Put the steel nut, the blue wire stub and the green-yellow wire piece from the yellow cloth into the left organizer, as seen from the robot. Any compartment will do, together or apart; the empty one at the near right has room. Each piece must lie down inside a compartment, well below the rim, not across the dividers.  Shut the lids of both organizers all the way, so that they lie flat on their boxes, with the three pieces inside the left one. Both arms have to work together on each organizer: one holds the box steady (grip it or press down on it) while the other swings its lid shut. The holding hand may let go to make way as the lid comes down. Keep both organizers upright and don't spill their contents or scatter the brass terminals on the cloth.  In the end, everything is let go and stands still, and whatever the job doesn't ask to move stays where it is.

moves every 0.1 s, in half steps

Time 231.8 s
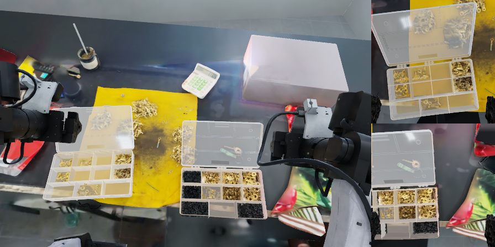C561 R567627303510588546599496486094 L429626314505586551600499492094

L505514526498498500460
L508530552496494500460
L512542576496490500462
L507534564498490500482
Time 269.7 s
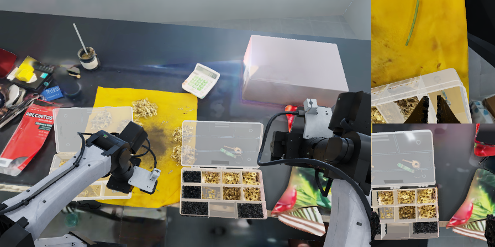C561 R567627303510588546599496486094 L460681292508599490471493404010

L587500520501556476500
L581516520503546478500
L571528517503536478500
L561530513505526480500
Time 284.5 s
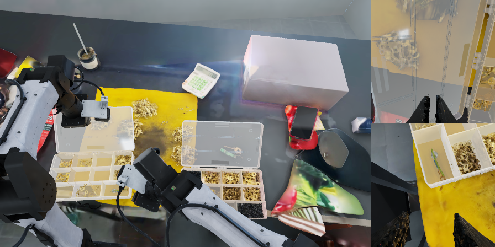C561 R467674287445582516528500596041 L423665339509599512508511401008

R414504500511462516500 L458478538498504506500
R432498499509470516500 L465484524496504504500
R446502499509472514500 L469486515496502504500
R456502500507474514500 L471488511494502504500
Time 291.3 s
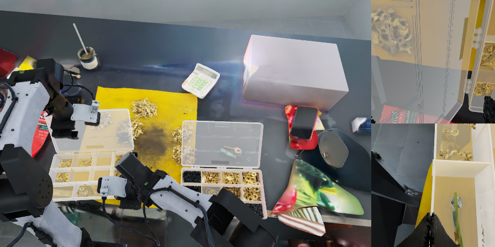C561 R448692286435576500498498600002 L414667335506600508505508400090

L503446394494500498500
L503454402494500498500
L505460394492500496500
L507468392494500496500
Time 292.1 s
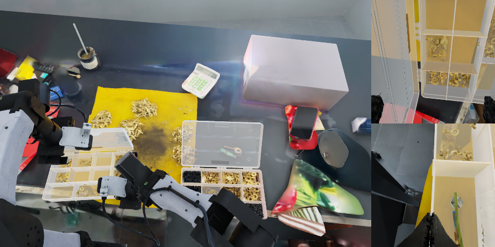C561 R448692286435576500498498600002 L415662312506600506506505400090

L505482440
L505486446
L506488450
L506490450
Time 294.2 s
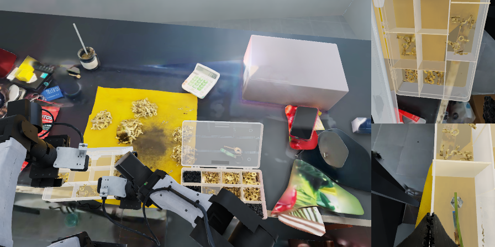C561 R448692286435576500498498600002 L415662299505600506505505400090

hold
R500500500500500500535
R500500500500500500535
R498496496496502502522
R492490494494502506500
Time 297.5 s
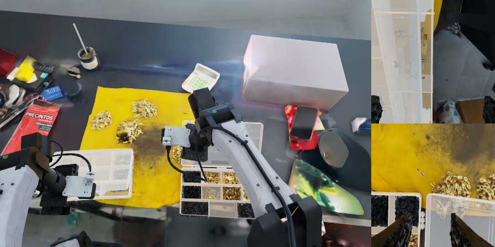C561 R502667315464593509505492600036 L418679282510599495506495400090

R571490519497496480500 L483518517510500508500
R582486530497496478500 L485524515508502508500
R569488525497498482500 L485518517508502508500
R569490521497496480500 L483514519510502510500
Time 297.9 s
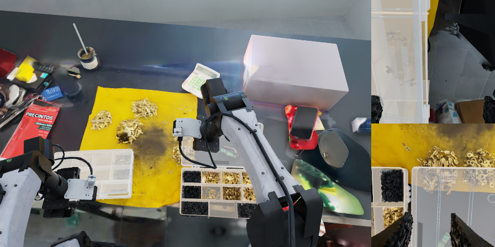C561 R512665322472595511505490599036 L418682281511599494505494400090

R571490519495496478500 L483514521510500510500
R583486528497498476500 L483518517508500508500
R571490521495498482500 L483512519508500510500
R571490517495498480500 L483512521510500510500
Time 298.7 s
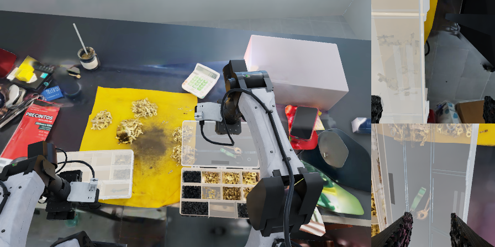C561 R532662334488598514506487599036 L418687280511599495505494400090

R550494504491496484500 L481508519508500510500
R548494506493498486500 L483508519508500508500
R546494504493498486500 L483508519508500508500
R542496498491498488500 L483510519508500508500
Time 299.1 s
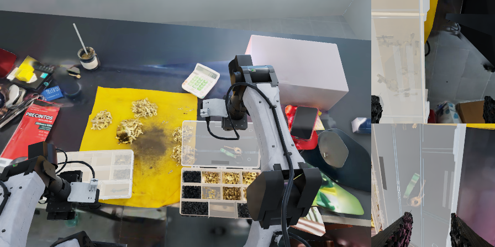C561 R537661337493599514505486599036 L418687280511599495505495400090

R536496496492498490500 L483510517508500510500
R532498495492498492500 L483512517508500510500
R530498493492498492500 L483512517506500508500
R530496495494498492500 L483514517506500508500
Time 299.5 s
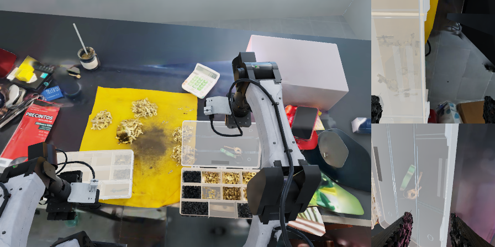C561 R540661339496599514505487599036 L418687280510599496505495400090

R530496497494498492500 L483514517506500508500
R524498493494498492500 L483514517506500508500
R520500489494498494500 L483514517506500508500
R515502487492498496500 L483514517506500508500
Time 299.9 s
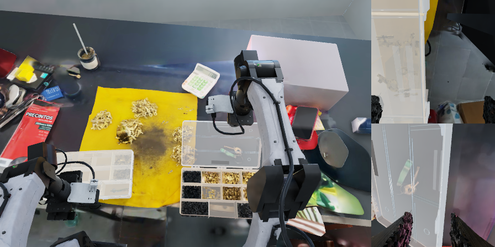C561 R542660340498599514505486599036 L418688280511599496505496400090

R513502487492498496500 L483514517506500508500
R513502487492498496500 L483514517506500508500
R513500487494498496500 L483514517504500508500
R512500489494500496500 L483514517504500508500
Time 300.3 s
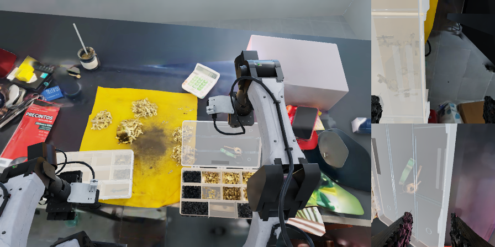C561 R543661339498599512504488599036 L418688280511599496505496400090

R508500492 L483514517506498508500
R504500496 L483514517504498508500
L483514517504500508500
L483514517504500510500
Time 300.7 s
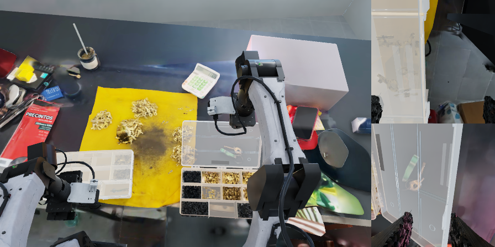C561 R543660338499599510504490599036 L418688280511599496505496400090

L483514517506500510500
L483514517504498508500
L483514517504498508500
R500500502502500502540 L483484517504500508460
R500500500502500502540 L485454517504500508460
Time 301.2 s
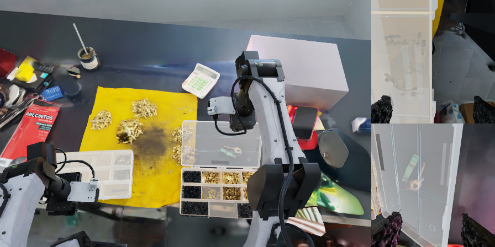C561 R543661338499599510504490599065 L418687281510599498505497400062

R500500500502500500537 L486452507500500508467
R500500500502500500516 L512442505502500504489
R498500500502500500508 L538444498502500498494
L544448496502500496500
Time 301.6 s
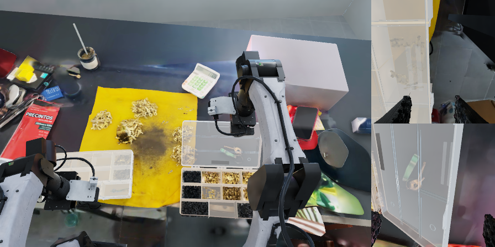C561 R544661338499600510504490599091 L421681281511599497503497400040

L560460495504496490500
R498496502 L574472495501494486500
R498494504 L586478494503494482500
R498492502 L590482492501492480500
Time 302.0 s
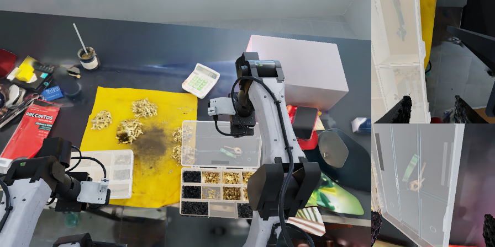C561 R544661338499600510504490599091 L432678280517598497499497400040

R498492502 L592484490501490478500
R498492500 L592488488499490478500
R498492500 L593492486499488478500
R498494500 L596492488499488478500
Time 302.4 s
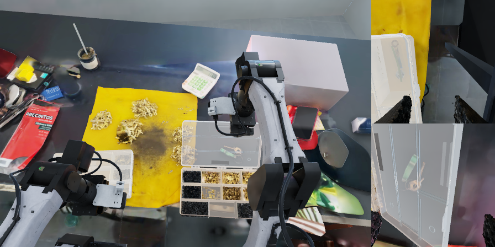C561 R544661338499599510504490599091 L446676276527596495497496400040

R500494500 L596492494501488478500
R500494500 L598490501503486476500
R500494500 L601490509507486474500
R500494500 L603490513509486474500
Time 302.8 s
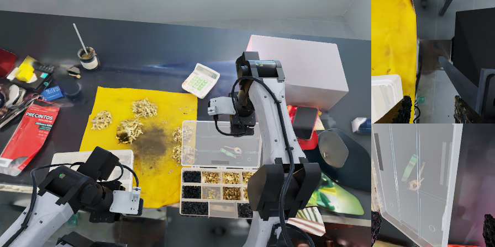C561 R544661338499599511504489599091 L459676272534594492495493400040

L607488515509486472500
L611486515509488470500
L613484517509488470500
L615484517508488468500
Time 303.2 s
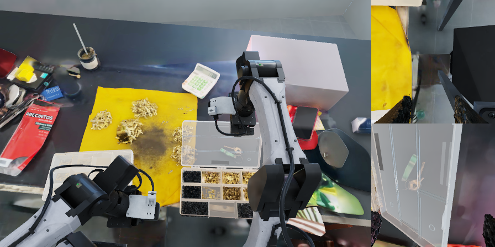C561 R544661338499599511504489599091 L472676269542590492495493400040

L619484516506488468500
L619484516506490468500
L625486516506490466500
L621486516508490466500
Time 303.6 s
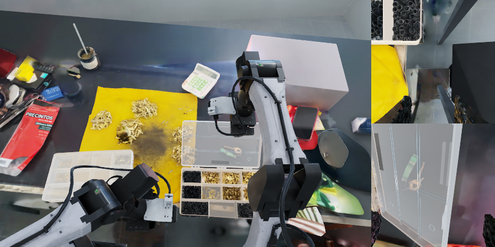C561 R544661338499599511504489599091 L485677267550586492495493400040

L615486517508492466500
L599482519508492468500
L583490522509492470500
L571498521509494472500
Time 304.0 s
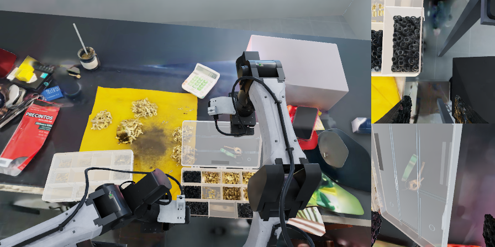C561 R544661338499599511504489599091 L494678266557582493496494400040

L563504519507496472500
L561500519507496474500
L559494517507498474500
L559488517509498474500
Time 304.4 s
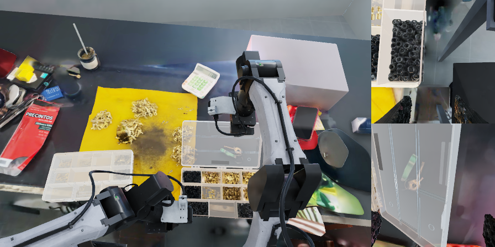C561 R544661338499599511504489599091 L496682267560580493497493400040

L555490515509500474500
L555490513507500476500
L551490514507500478500
L549484514507500478500
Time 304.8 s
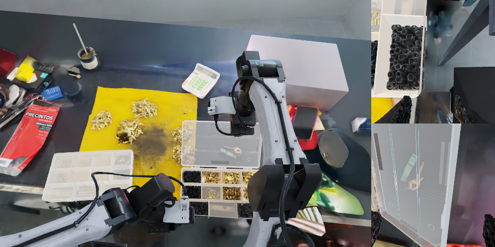C561 R544660338499599511504489599091 L498684267562578493497494400040

L545480514507500480500
L541478512507500482500
L539478512507500484500
L537480512507500484500
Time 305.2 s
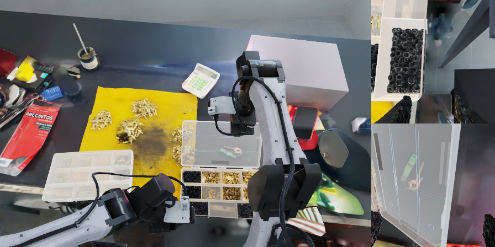C561 R544660338499599511504489599091 L499684267563577493497494400040

L537480512505500484500
L535480512505500484500
L529482511505498486500
L522482509506500490500
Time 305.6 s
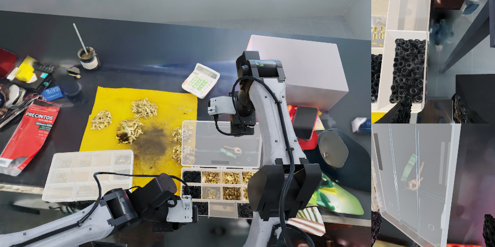C561 R544660338499599511504489599091 L502683268567574494496495400040

L514486507504500492500
L508492506
L504494504
L502496504
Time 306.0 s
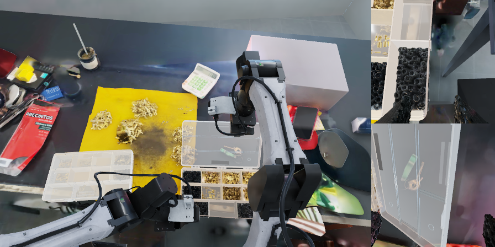C561 R544660338499599511504489599091 L504682268569572495496497400040

hold
hold
R500520498 L504510504
R500540498 L510520504
R500558498 L516530503
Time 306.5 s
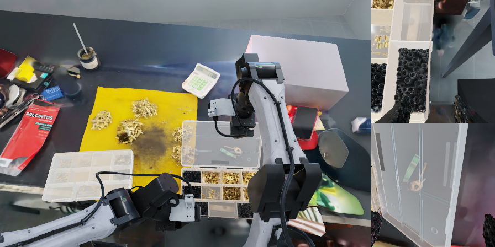C561 R544664337499600509504491600091 L505684269569572495496496400040

R500562504 L516532503
R499542512506500500500 L510526500
R499534516508500502500 L506528498502502500500
R499528516510500502500 L506528498
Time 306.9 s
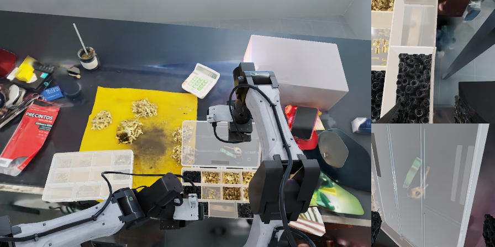C561 R544671336499600508504492600091 L507686269570572495496497400040

R500534508506500500500 L504532496
R498526506 L500526494
R498520508506500502500 L500522496
R500520508506500502500 L500522496
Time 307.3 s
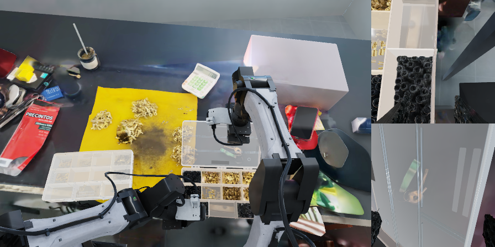C561 R544674337500600509504491600091 L509689270570571495495497400040

R500524506 L498526496
R498524504 L498526494
R496524504 L498526496
R498520504 L496524496
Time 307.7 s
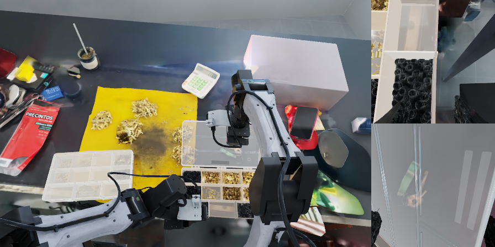C561 R544677337500600509504491600091 L510690270570571494495497400040

R498512504 L494522496
R498508504 L490518494
R496506502 L490516494
R496506500 L490516494500500506500
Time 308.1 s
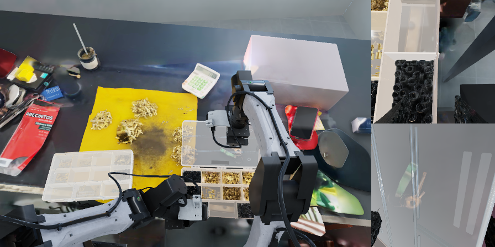C561 R544678337500600509504491599091 L510691270571571494495497400040

R498506500 L490516494500500506500
R498504502 L490514496500500506500
L490512498
L494508500
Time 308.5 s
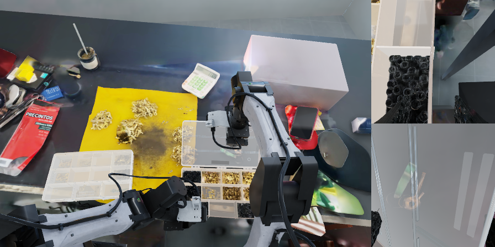C561 R544678337500599511504489599091 L510692269569572493494496400040

L496504502
L498504502
hold
hold
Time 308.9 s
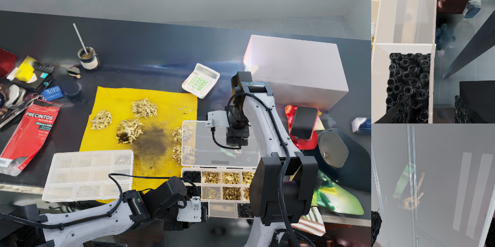C561 R544679338500599511504489599091 L509693269569572494495497400040

hold
hold
hold
L500498500500500500460
L500500500500500500460
